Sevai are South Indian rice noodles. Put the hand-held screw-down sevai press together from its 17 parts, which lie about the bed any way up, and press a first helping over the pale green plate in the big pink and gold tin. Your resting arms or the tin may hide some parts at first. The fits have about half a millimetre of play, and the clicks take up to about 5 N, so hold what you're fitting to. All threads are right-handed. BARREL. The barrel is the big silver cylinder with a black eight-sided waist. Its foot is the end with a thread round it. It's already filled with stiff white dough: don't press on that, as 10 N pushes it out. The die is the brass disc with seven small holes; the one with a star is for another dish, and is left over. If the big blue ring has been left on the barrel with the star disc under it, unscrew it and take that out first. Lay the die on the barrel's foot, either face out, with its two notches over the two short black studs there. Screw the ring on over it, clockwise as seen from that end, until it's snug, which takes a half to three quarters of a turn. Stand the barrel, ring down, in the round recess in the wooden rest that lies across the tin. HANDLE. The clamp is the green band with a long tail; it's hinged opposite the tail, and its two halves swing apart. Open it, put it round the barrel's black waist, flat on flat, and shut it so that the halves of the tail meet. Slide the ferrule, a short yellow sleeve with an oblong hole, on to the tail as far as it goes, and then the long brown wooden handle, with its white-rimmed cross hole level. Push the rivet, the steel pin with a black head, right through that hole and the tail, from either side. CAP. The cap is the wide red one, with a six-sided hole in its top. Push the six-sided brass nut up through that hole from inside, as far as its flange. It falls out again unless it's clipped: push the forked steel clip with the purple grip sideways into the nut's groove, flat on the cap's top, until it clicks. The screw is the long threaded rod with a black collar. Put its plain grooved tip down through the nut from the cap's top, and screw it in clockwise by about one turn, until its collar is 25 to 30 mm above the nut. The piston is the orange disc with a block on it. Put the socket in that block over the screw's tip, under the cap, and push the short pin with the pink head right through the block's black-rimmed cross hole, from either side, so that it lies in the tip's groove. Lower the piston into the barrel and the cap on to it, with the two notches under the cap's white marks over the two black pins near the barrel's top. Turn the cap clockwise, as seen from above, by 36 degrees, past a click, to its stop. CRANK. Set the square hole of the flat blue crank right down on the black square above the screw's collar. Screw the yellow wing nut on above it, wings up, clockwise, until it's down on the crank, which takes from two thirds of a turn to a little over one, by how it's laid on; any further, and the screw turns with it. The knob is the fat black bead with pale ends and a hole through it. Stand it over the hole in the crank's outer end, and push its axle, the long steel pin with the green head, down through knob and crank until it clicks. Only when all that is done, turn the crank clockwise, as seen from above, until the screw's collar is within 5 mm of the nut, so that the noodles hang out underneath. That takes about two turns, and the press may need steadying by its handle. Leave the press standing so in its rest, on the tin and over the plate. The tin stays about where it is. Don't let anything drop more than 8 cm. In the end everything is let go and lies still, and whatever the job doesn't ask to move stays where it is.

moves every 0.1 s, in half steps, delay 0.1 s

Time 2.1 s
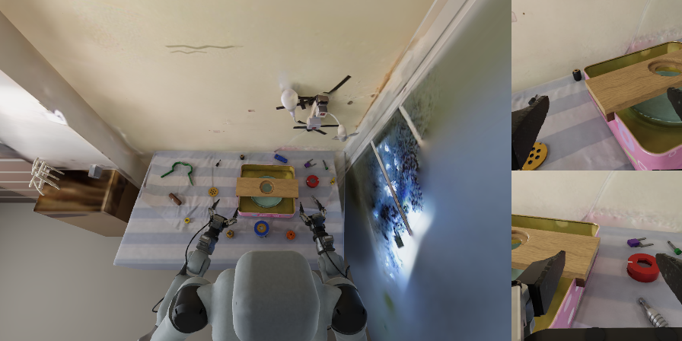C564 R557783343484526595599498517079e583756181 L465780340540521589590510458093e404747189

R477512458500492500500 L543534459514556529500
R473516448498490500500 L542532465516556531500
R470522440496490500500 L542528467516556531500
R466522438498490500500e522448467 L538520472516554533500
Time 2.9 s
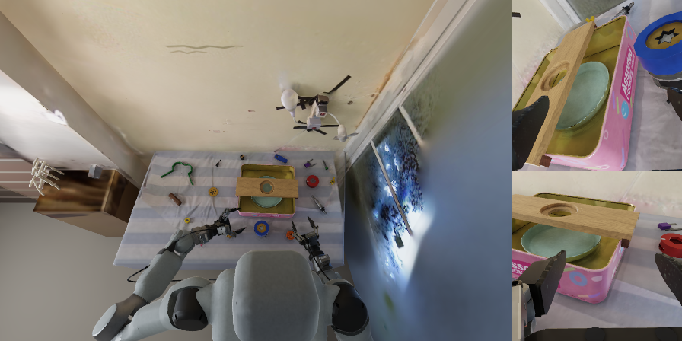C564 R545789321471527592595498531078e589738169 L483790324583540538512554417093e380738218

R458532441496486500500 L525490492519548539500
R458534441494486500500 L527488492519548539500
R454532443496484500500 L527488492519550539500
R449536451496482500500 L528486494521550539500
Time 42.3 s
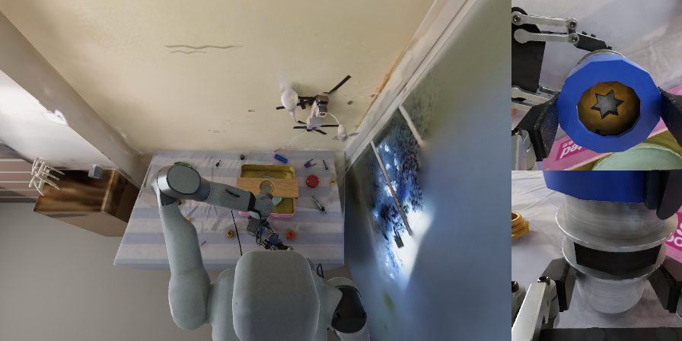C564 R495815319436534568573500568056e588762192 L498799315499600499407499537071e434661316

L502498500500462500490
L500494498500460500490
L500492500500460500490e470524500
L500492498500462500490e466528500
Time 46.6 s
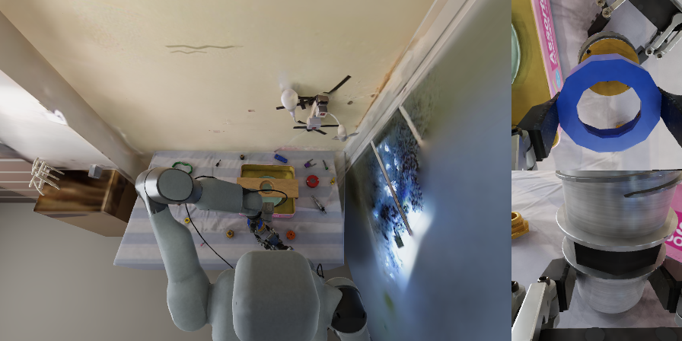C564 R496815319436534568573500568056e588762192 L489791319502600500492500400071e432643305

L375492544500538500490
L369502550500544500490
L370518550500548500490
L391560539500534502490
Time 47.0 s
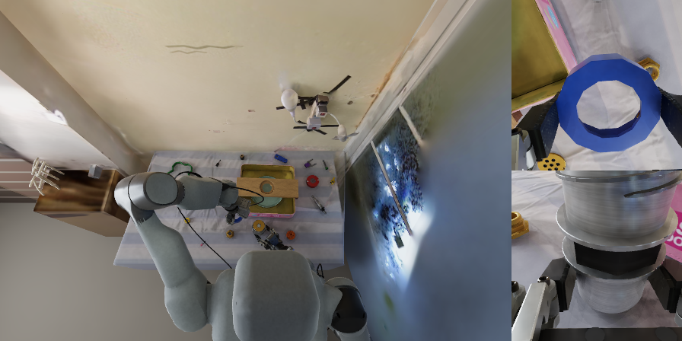C564 R496815319436534568573500568056e588762192 L464792328502600498457500410071e424642302

L412592532502518502490
L435608514498510500490e477582547
L445606512498506500490e479586543
L470584506
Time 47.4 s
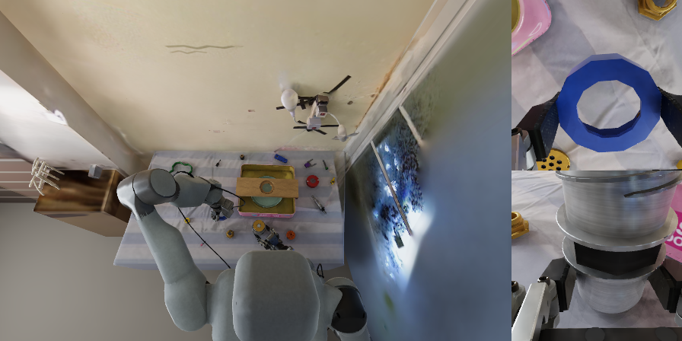C564 R496815319436534568573500568056e588762192 L450811334501600500448500415071e421652307

L484564501
L496532500
L498512498
L502500500
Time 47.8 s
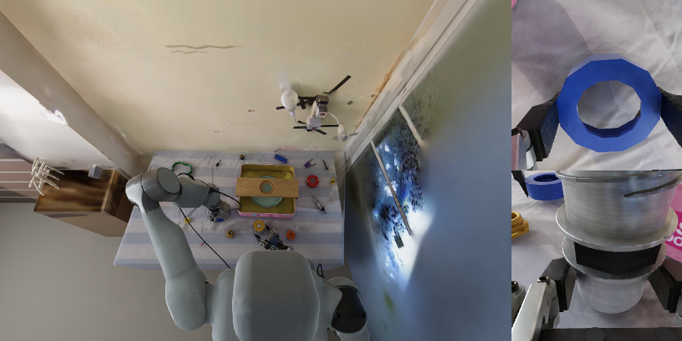C564 R496815319436534568573500568056e588762192 L448819334501600499448500415071e420660311

hold
L502502500
L502506500
L500508500
L500508500
L500506500
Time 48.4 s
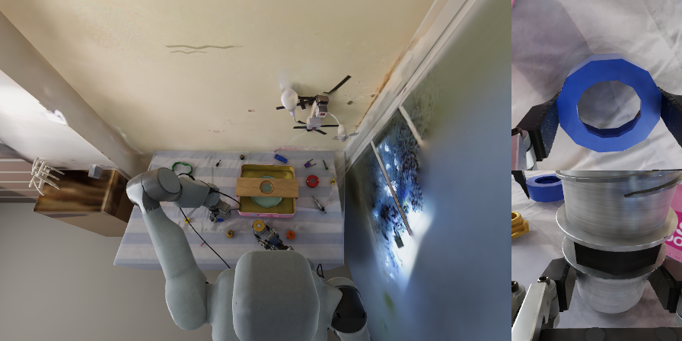C564 R496815319436534568573500568056e588762192 L448820334501600499448500415071e420661311

L502506500
L500500500
hold
L500498500
L500496498
L500498498
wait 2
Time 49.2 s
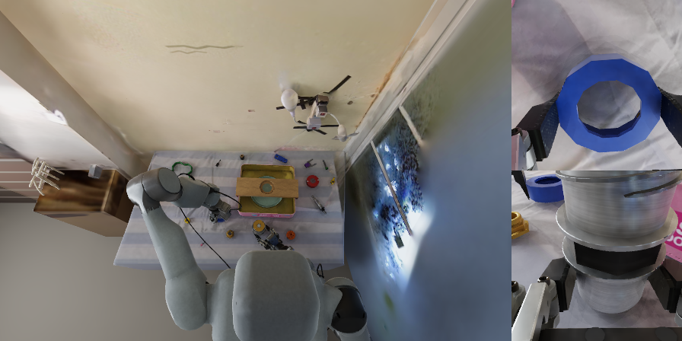C564 R496815319436534568573500568056e588762192 L448820334501600499448500415071e420661311

hold
L498500500500500500514
L498500500500500500514
L500500500500500500512
hold
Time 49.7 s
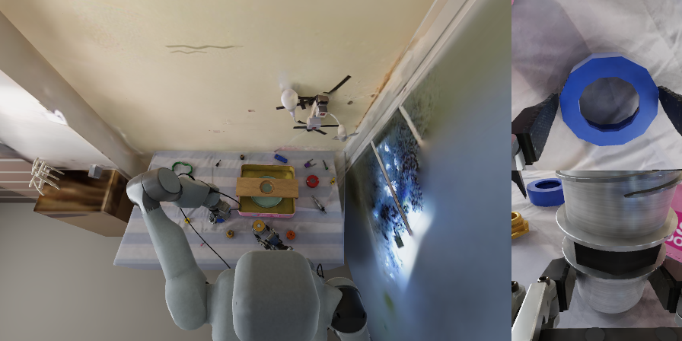C564 R496815319436534568573500568056e588762192 L448820334501600499448500415083e420660311

hold
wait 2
L500482500
L500466500
L506444500500498498500
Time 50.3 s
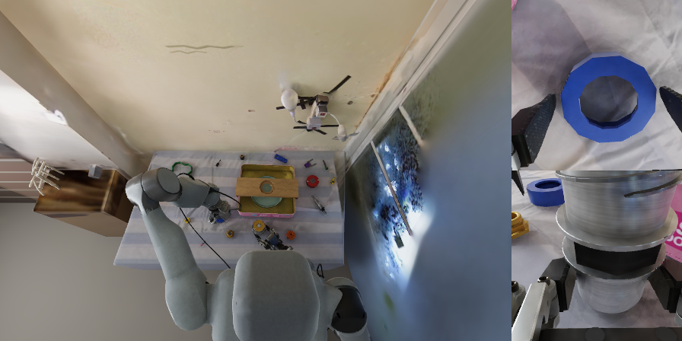C564 R496815319436534568573500568056e588762192 L448818334501600499447500415084e420659310

L510432495498498496500
L547426483493492486500
L580428471490486475500
L602436469488486467500
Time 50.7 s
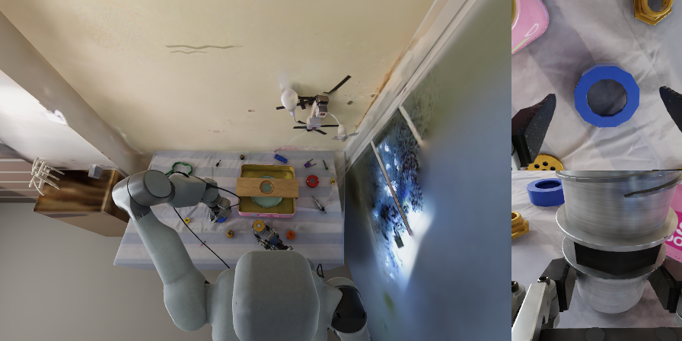C564 R496815319436534568573500568056e588762192 L456803330511599495453500412084e416650303

L607446465486486465500
L605446463486484467500
L603442463486484467500
L592446466488488471500e463514482
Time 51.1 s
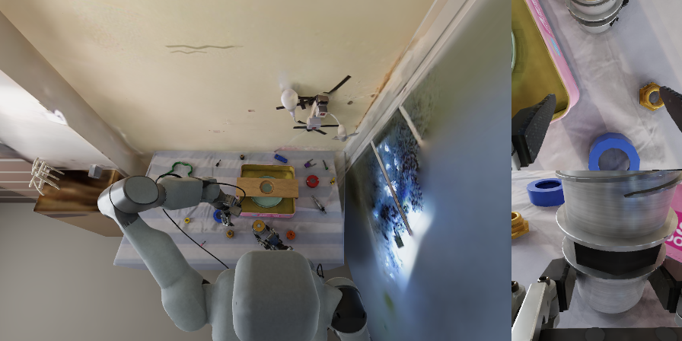C564 R496815319436534568573500568056e588762192 L475793324533594488463502407084e409649299

L580452471490490475500
L564464476491492481500
L545474479493494486500
L523488487497496492500
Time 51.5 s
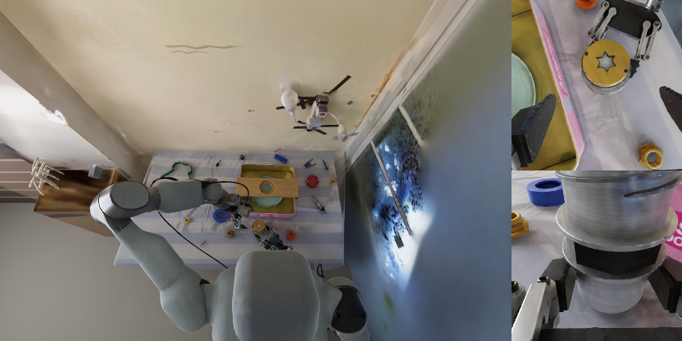C564 R496815319436534568573500568056e588762192 L491783319550586485470500404084e404651296

L508498495
hold
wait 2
L508510495498488500493
L515522491498474500493
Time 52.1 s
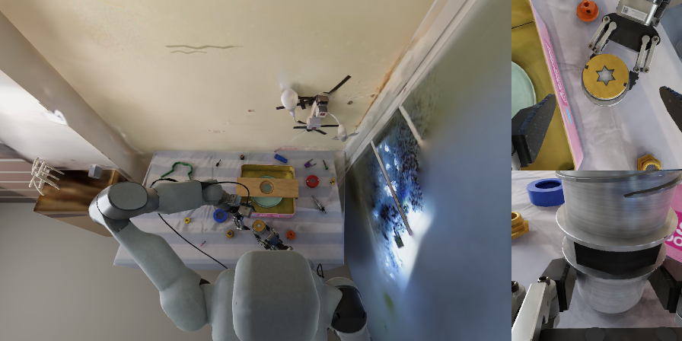C564 R496815319436534568573500568056e588762192 L493784319551585487475501403083e403652296

L515530481498470500495
L516532477496470500500
L517532479496480500500
L519532483498490500500
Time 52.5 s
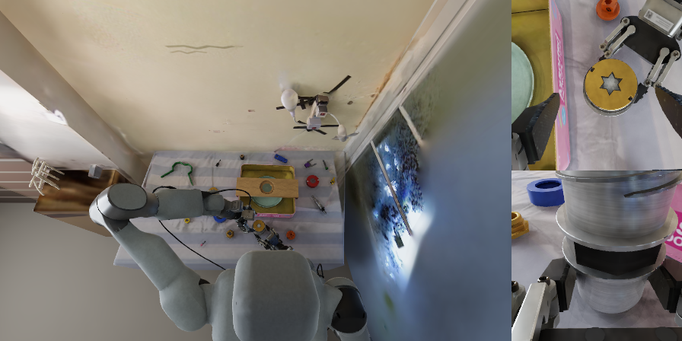C564 R496815319436534568573500568056e588762192 L496789317553585497494500400078e401656297

L519530491
L518528493
L510518499
L504506498
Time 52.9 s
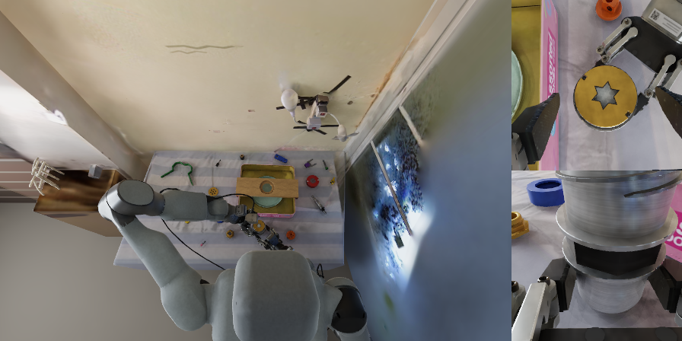C564 R496815319436534568573500568056e588762192 L499795315553585498497500400078e403660301

hold
hold
hold
L500500500500500500464
L500500500500500500463
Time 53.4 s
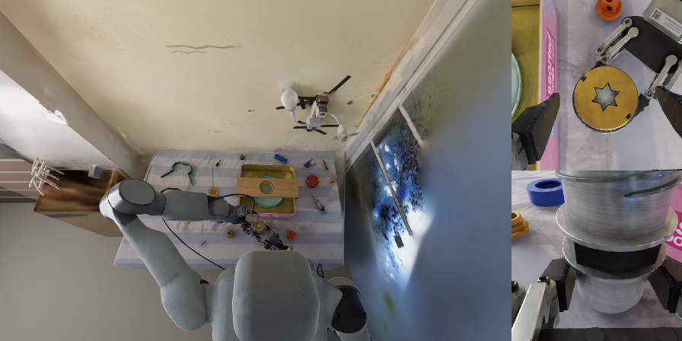C564 R496815319436534568573500568056e588762192 L499795315553585498497500400073e403660301

L500500500500500500473
L500502500500500500487
L500502500500500500487
L500500500500500500487
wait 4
L500492500
L500484500
L484470499504498500490
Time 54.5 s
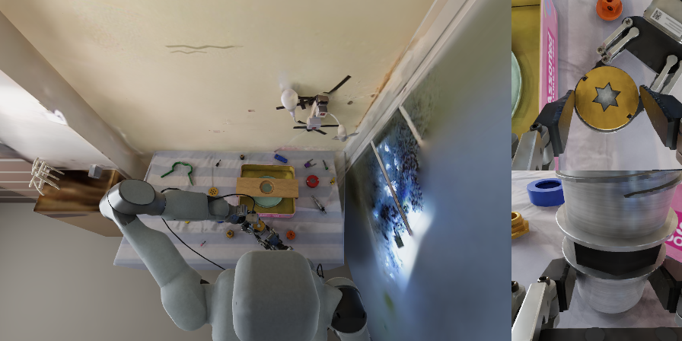C564 R496815319436534568573500568056e588762192 L499794315553585498497500400055e402659299

L466460498506498500490
L420476495516494501490
L382496494524490502490
L364512491520486501490
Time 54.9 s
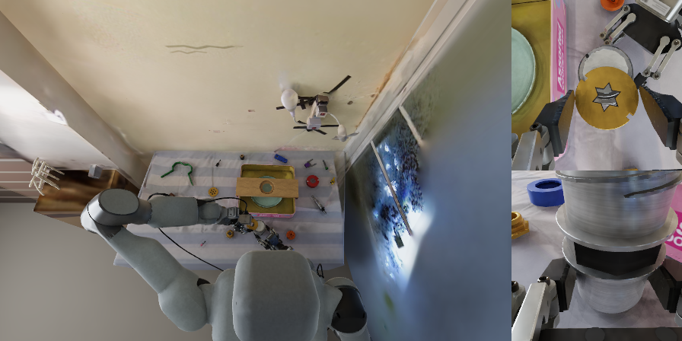C564 R496815319436534568573500568056e588762192 L484790315552585509499511401055e393656287

L366516499518488499490
L370522530506494500490
L372526558494498500490e469524458
L370526588492502501490e480534493
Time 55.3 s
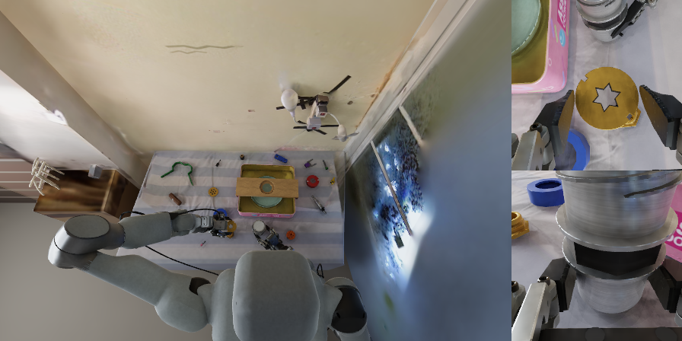C564 R496815319436534568573500568056e588762192 L463793316553584514502515401055e382657272

L374528594488502501490
L382544593488502501490
L384560589488502501490
L399576572490502501490
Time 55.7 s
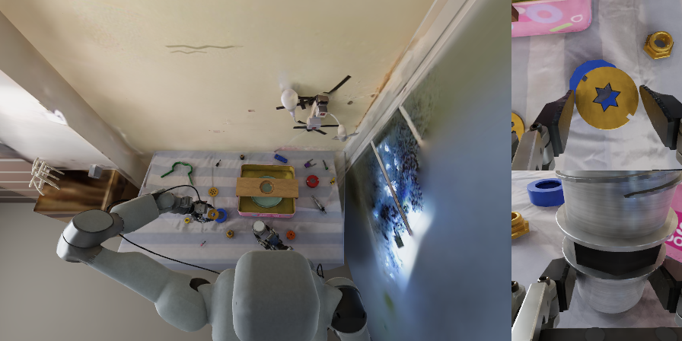C564 R496815319436534568573500568056e588762192 L437802333555584502498504400055e382666279

L410582564492502503490
L441572538494502504490
L466560524e506560526
L487532509e496536506
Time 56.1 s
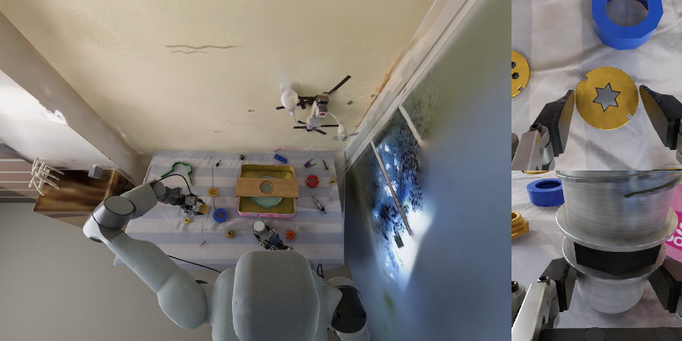C564 R496815319436534568573500568056e588762192 L426814342553584498497500400055e386677291

L496510504
L498498504
L498498504
L496498502
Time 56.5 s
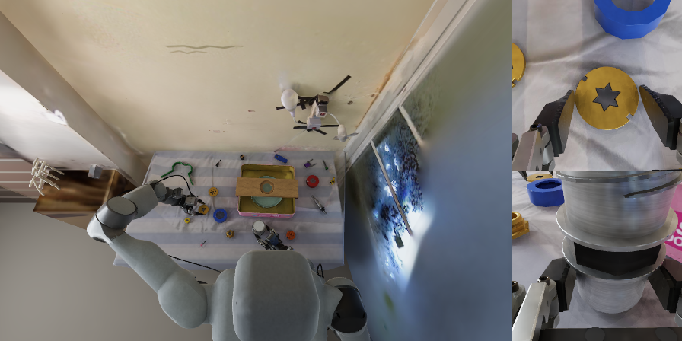C564 R496815319436534568573500568056e588762192 L425817342553585498497500400055e385681291

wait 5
L500506500
L502512500500502500490
L502514500
L502512500
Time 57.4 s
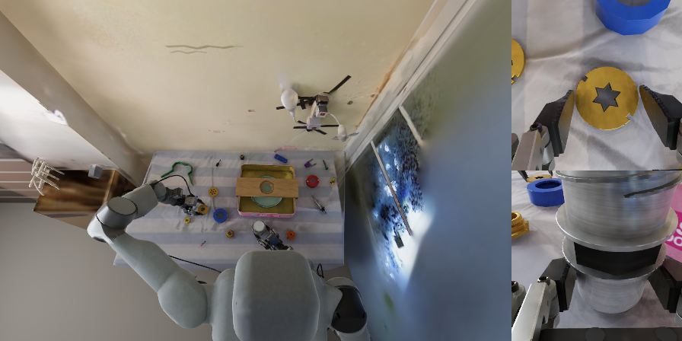C564 R496815319436534568573500568056e588762192 L425818342553585498496500400055e385681291

L502506500e493514491
Le491510491
hold
hold
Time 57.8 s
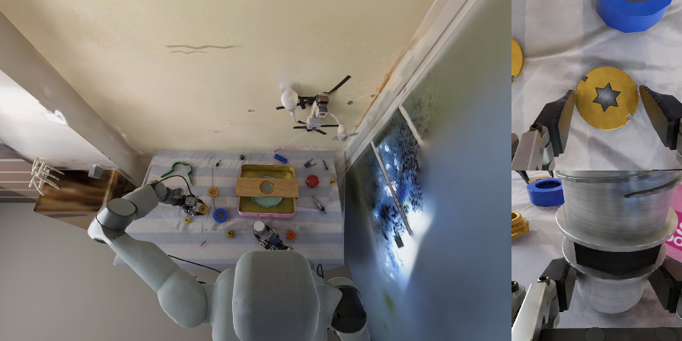C564 R496815319436534568573500568056e588762192 L425819343553585498496500400055e385683291

hold
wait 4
L500500502500500500523
L500500502500500500523
L500500500500500500519
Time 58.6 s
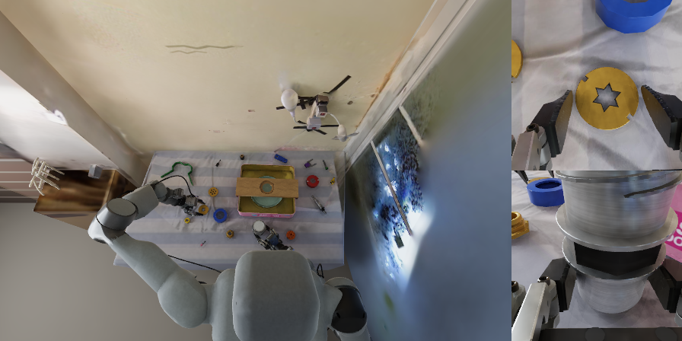C564 R496815319436534568573500568056e588762192 L425819343553585498496500400064e385683291

L500500500500500500506
hold
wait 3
L492488499
L484474499
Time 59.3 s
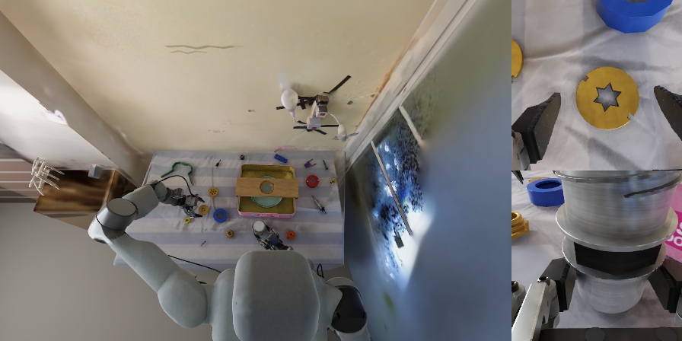C564 R496815319436534568573500568056e588762192 L425819342553585497496500400076e384682290

L481454511
L483442519
L504456562502496500500e504498504
L522478598502492500500e526520538
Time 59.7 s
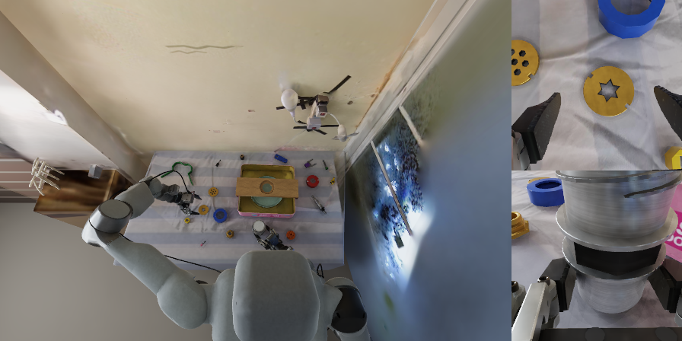C564 R496815319436534568573500568056e588762192 L422810347553585498497499400076e385680290

L529490602502494500500
L520494588500494500500
L512496567
L507498553
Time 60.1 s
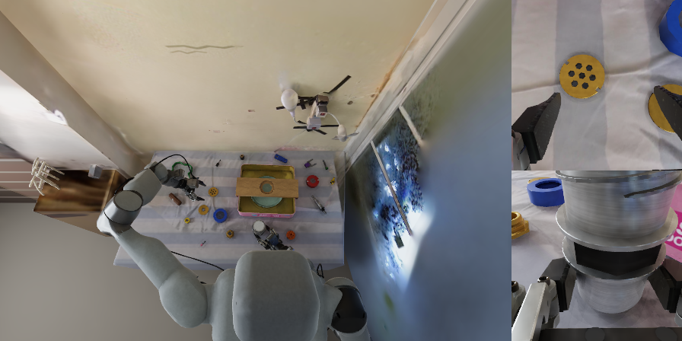C564 R496815319436534568573500568056e588762192 L428807365554584500501500400076e390684297

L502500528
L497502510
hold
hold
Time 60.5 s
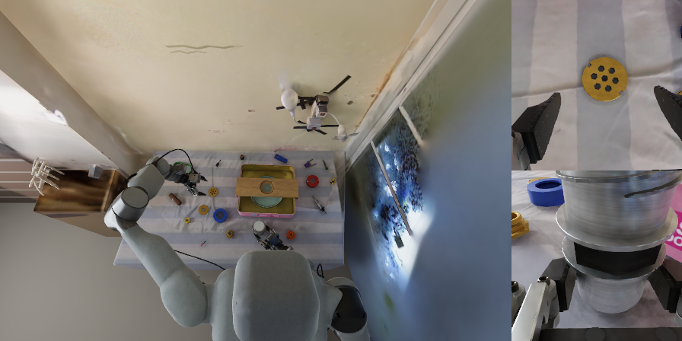C564 R496815319436534568573500568056e588762192 L429807368554584500501500400076e393686300

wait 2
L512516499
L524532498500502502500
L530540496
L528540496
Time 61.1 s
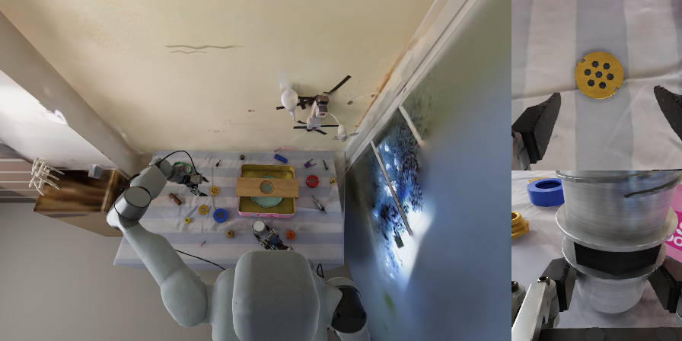C564 R496815319436534568573500568056e588762192 L431811368553585501501500400076e394687301

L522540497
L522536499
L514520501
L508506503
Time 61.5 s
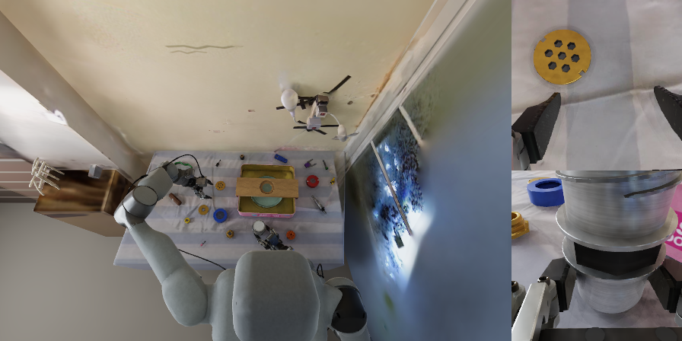C564 R496815319436534568573500568056e588762192 L435819367553585500500499400076e397691304

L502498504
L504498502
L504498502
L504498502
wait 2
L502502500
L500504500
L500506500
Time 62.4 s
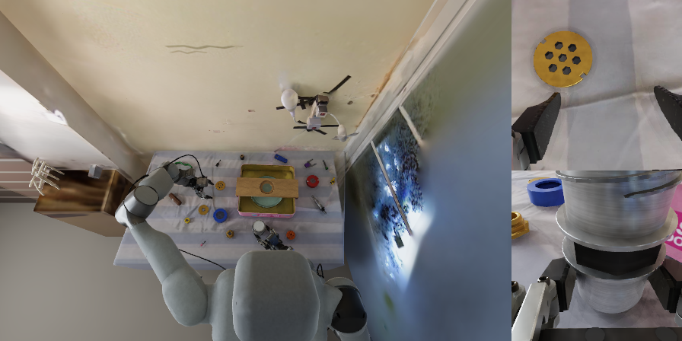C564 R496815319436534568573500568056e588762192 L436819368553585500500500400076e397692305

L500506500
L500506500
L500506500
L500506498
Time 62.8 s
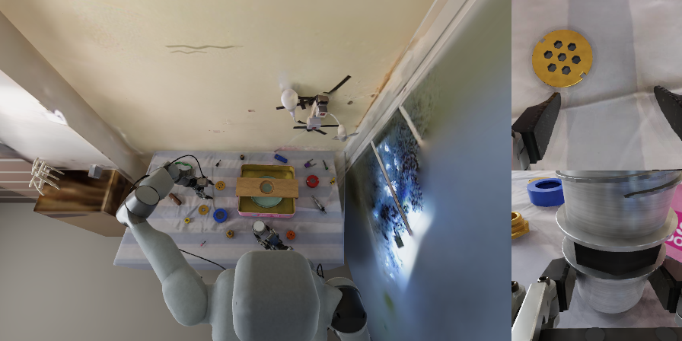C564 R496815319436534568573500568056e588762192 L436820368553585500500500400076e397693305

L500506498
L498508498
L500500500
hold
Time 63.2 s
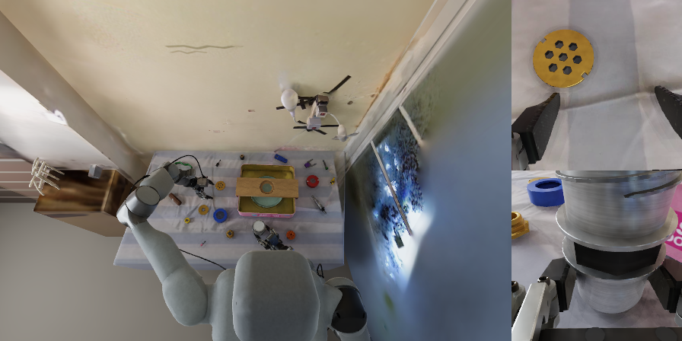C564 R496815319436534568573500568056e588762192 L436820368554584500500500400078e398693305

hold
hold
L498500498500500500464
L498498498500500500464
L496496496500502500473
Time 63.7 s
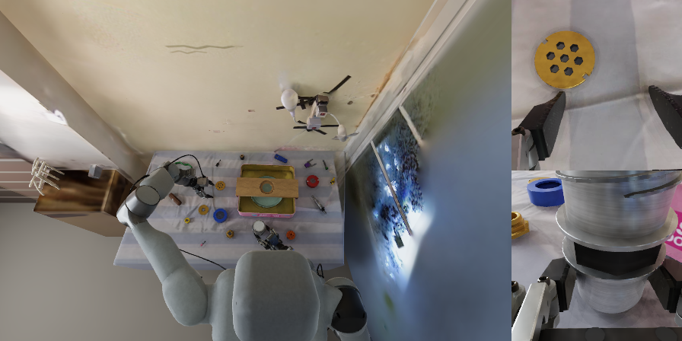C564 R496815319436534568573500568056e588762192 L436819369554584500500500400051e397693305

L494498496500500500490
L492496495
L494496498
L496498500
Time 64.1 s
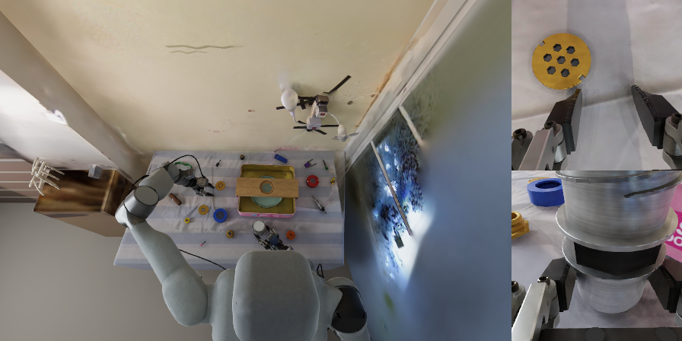C564 R496815319436534568573500568056e588762192 L436819368554584500500500400042e397692304

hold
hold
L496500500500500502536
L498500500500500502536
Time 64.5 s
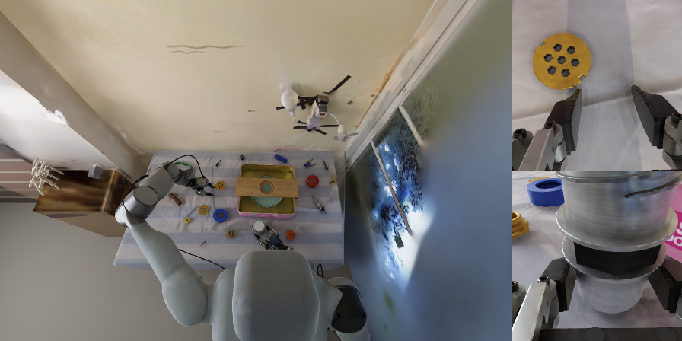C564 R496815319436534568573500568056e588762192 L435819368553585500500500400051e397692304

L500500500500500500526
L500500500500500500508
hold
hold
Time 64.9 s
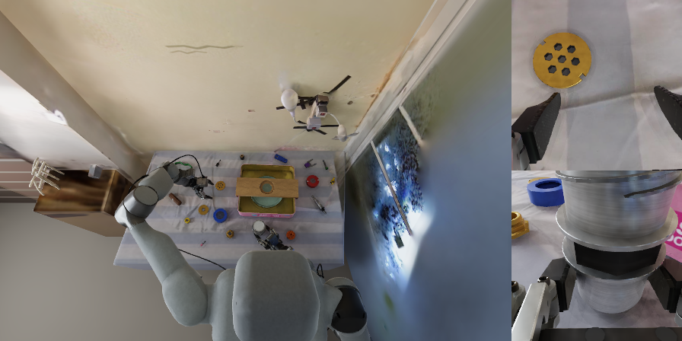C564 R496815319436534568573500568056e588762192 L435819368553585500500500400077e396691304

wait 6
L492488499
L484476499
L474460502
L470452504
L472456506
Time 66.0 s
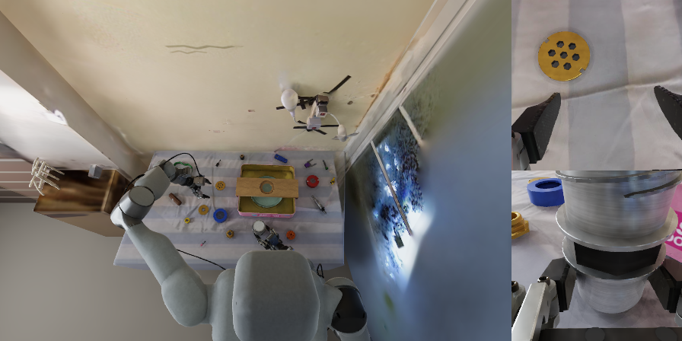C564 R496815319436534568573500568056e588762192 L431812368553585500500500400077e395688302

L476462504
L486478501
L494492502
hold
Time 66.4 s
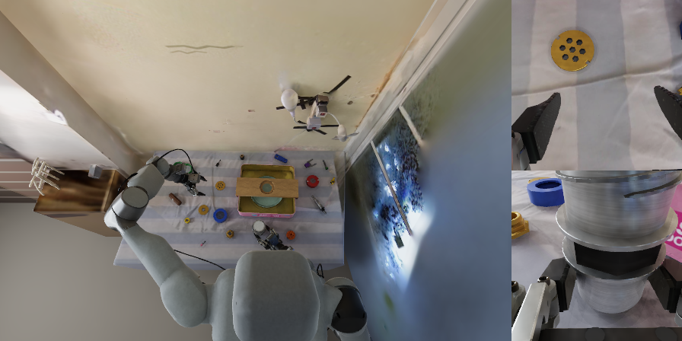C564 R496815319436534568573500568056e588762192 L428807368553585500500500400077e393685300

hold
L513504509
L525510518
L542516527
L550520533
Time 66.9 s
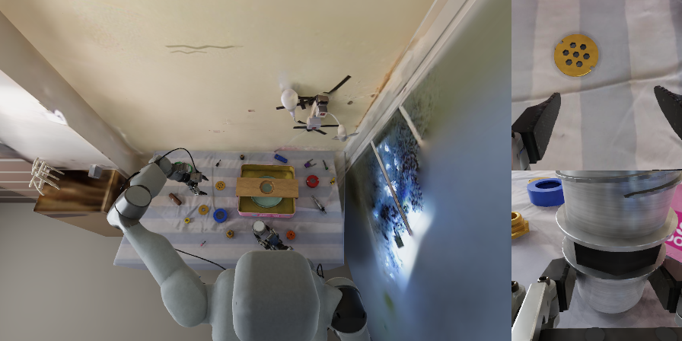C564 R496815319436534568573500568056e588762192 L432809371553585500500500400077e396687303

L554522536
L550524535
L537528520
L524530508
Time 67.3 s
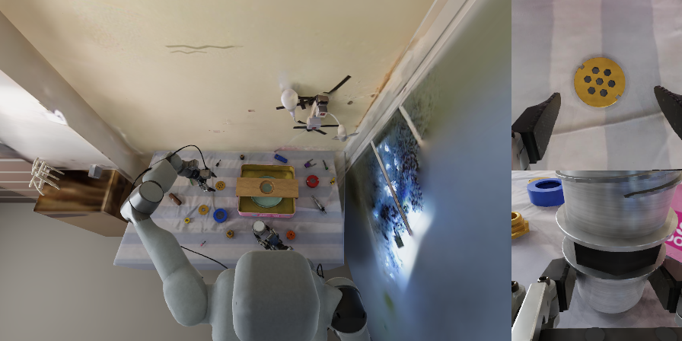C564 R496815319436534568573500568056e588762192 L441813377553585500500500400077e402691308

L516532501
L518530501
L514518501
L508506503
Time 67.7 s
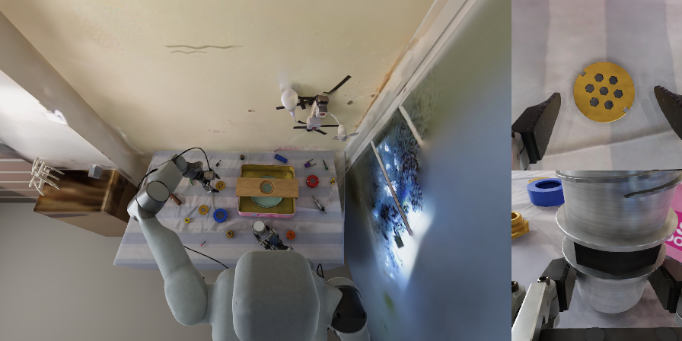C564 R496815319436534568573500568056e588762192 L444819377553585500500499400077e404695310

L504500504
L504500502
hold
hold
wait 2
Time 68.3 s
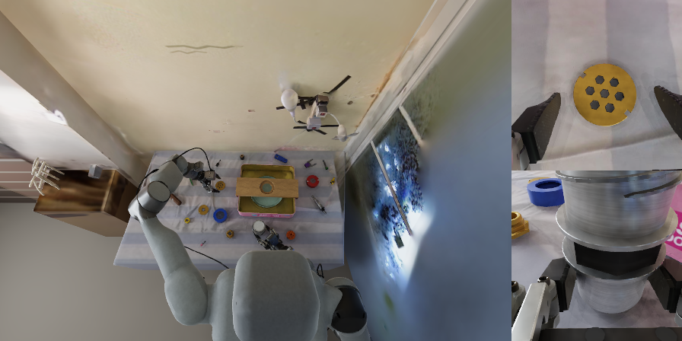C564 R496815319436534568573500568056e588762192 L444819377553585500500500400077e405696310

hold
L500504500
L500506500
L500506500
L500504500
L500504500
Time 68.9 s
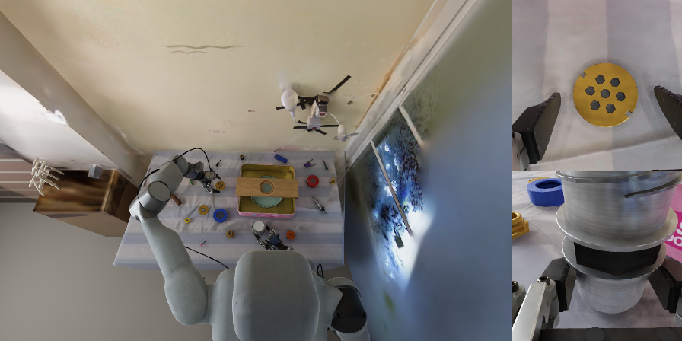C564 R496815319436534568573500568056e588762192 L445820377553585500500500400077e405697310

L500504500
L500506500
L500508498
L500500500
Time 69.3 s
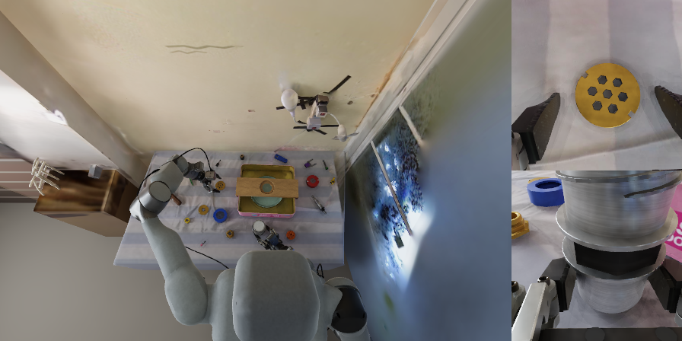C564 R496815319436534568573500568056e588762192 L445820378554584500500500400078e405697310

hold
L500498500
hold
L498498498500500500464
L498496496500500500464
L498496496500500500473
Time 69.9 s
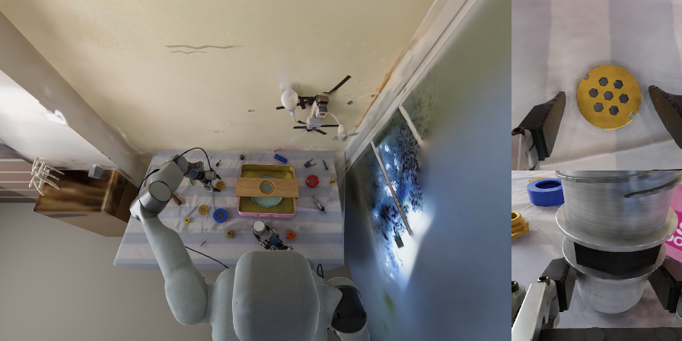C564 R496815319436534568573500568056e588762192 L445819378554584500500501400054e405697310

L496498496498500502488
L494500496498500502487
L496500498500500502487
hold
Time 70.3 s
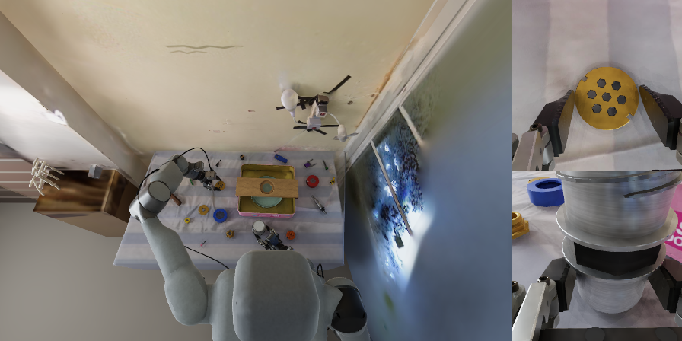C564 R496815319436534568573500568056e588762192 L445819378554584500500500400055e405696310

L496500498
hold
hold
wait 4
L500482500
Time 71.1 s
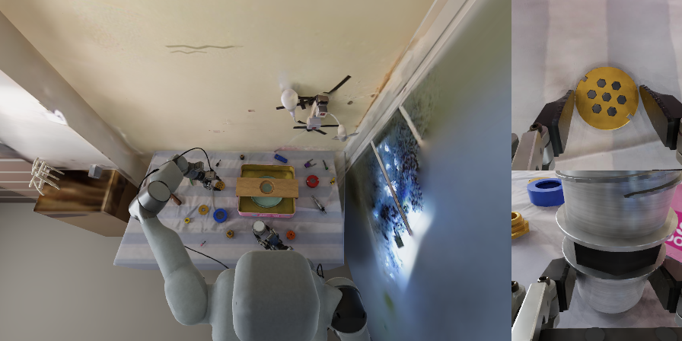C564 R496815319436534568573500568056e588762192 L445819377553585500500500400055e404694310

L500464500
L509440487504500498490
L518428469506498498490
L532418438510498499490
